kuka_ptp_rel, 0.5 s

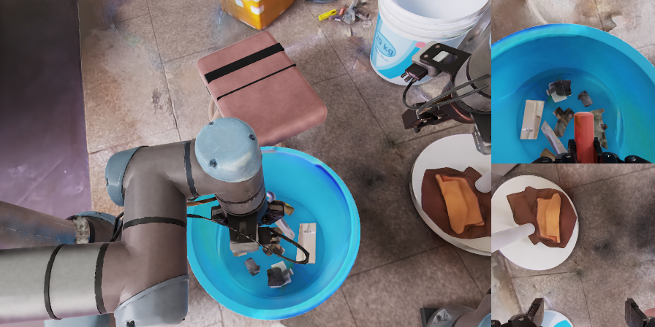R joints -38 -59 -115 -90 72 43, 353 -286 350, 31 -12 -94, -12 98 -16, 87. L joints 10 -108 121 -102 -91 -85, 188 61 234, -1 0 -100, -10 100 0, 20. Camera -2 -11 874, 45 13 -88, 6 -99 -11

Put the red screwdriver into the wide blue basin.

L: PTP_REL {A1 -0.10, A2 -0.08, A3 0.06, A4 -0.01, A5 0.00, A6 -0.05}
L: GRIP(0.0)
